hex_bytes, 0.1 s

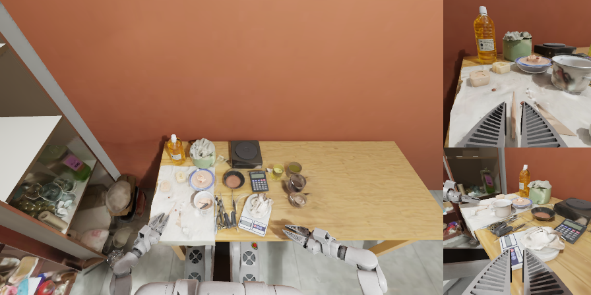R 325 1065 349, -71 47 52, 59 0 81, 19. L -330 1196 469, 37 32 87, 92 0 -39, 26. Camera 1241, 0 77 64, 100 0 0

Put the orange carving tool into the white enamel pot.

800800800800800800D458027FB80C800800800C94
